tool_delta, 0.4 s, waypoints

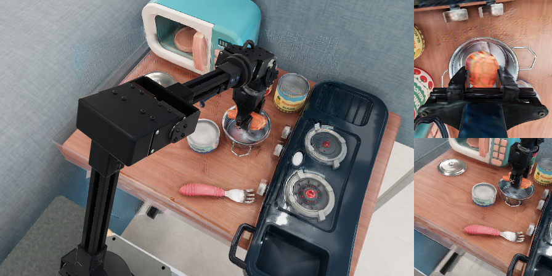R 82 556 378, 0 100 0, -54 0 -84, 33. Camera 610, 0 86 52, 100 0 0

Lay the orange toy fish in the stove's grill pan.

R510511477502500499467
